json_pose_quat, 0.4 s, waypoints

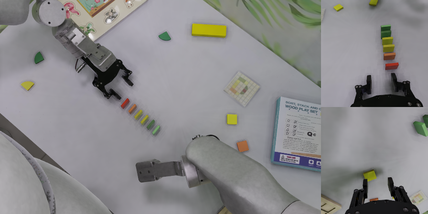R 305 -105 50, 17 8 -98, 58 80 16, 40. L 315 156 22, -1 -78 -63, -100 2 0, 40. Camera 166 -95 1004, 17 14 -98, 63 -77 0
{"right": {"position": [0.305, -0.105, 0.050], "rotation": [0.069, 0.310, 0.946, 0.063], "gripper": 0.040}, "left": {"position": [0.315, 0.156, 0.022], "rotation": [0.307, 0.633, -0.643, 0.303], "gripper": 0.040}}

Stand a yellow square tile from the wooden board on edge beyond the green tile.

{"right": {"position": [0.304, -0.117, 0.035], "rotation": [0.161, 0.224, 0.961, -0.017]}, "left": {"rotation": [0.306, 0.633, -0.643, 0.303]}}
